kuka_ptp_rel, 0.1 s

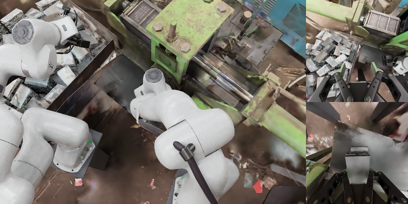R joints 62 14 -15 -145 7 158 -139, 317 18 34, -1 -2 -100, -1 100 -2, 57. L joints 5 -63 7 -161 0 125 10, 347 363 389, 47 -2 -88, 1 -100 3, 88. Camera -65 -118 1379, 27 10 -96, 36 -93 0

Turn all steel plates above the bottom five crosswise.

R: PTP_REL {A1 -0.11, A2 -0.04, A3 0.09, A4 0.01, A5 -0.12, A6 0.07, A7 0.00}
R: GRIP(16.3)
